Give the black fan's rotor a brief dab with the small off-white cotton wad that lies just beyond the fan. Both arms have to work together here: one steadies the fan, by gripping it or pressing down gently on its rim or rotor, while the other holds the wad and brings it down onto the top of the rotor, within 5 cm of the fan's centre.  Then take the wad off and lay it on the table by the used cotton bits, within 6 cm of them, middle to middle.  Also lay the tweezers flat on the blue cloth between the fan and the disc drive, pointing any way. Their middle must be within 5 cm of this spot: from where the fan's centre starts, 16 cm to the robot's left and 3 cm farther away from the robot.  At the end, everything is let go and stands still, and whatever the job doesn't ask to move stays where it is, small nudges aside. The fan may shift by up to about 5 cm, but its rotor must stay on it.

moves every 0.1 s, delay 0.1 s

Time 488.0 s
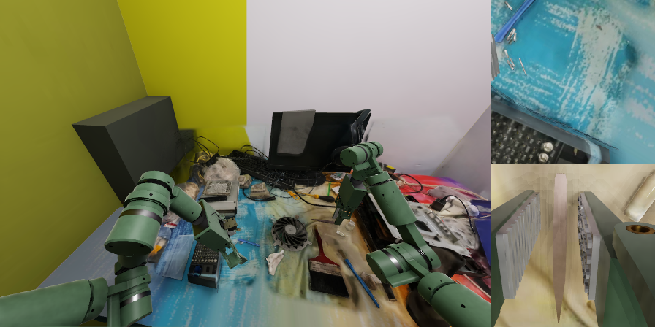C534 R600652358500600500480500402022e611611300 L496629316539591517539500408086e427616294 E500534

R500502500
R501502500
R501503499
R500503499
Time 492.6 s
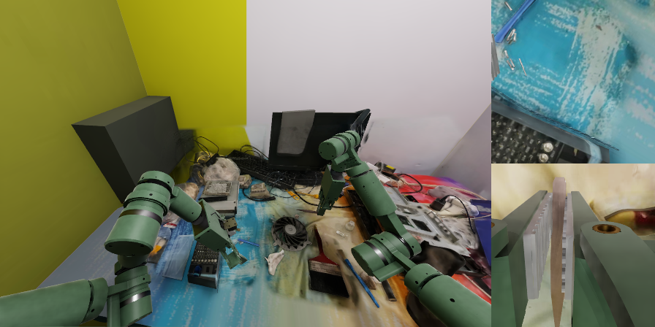C534 R575644361503600505480506402007e595604304 L496629316539591517539500408086e427616294 E500534

R389500493510497498500e438492487
R397497486510497500500e444491484
R418495485509497501500e457492484
R451496488505498501500e474495490
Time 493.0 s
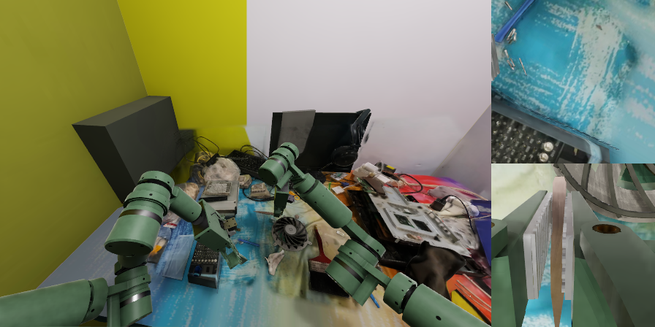C534 R530643359504598521483521404007e572601299 L496629316539590517539500408086e427616294 E500534

R482498495e490498496
R497500499
hold
hold
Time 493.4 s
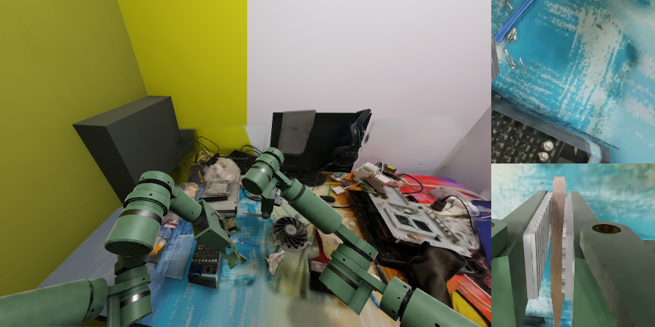C534 R521643357504597524484524404007e566600297 L496629316539590517539500408086e427616294 E500534

hold
R500512500498500500500e501503499
R500536500494500501500e503509497
R501540500494500501500e503510496
R502519499497500500500e501505498
R501503499
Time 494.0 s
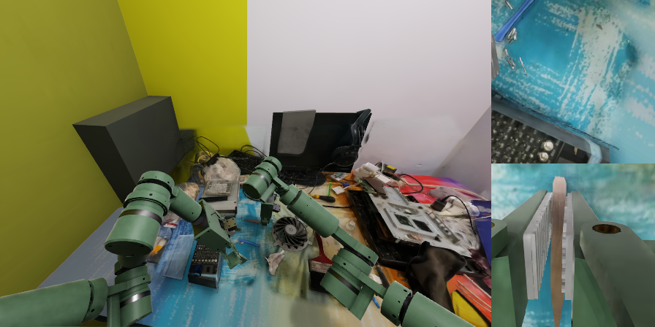C534 R521655357502598517484518403007e567603296 L496629316539590517539500408086e427616294 E500534

hold
hold
hold
R500500500500500500514
R500500500500500500513
